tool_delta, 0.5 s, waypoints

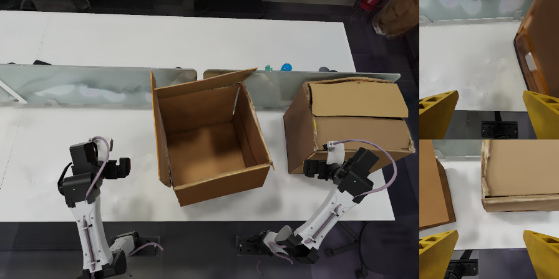R 450 869 255, 4 86 51, 100 -4 -1, 94. L -304 870 253, -1 86 51, 100 0 1, 94. Camera 1183, 5 93 37, 100 -5 0

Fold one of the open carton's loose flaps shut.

R516464506493524504420 L498506506494514504419
